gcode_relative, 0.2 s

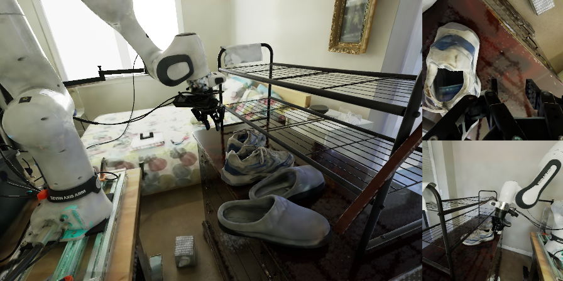R 452 182 131, 22 15 -97, -73 68 -6, 42. Camera 279 -564 427, 19 89 -42, 97 -24 -7

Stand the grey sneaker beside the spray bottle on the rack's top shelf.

G91 G1 X19.5 Y-20.6 Z-4.2 A0.6 B-0.5 C-0.1 S42.2
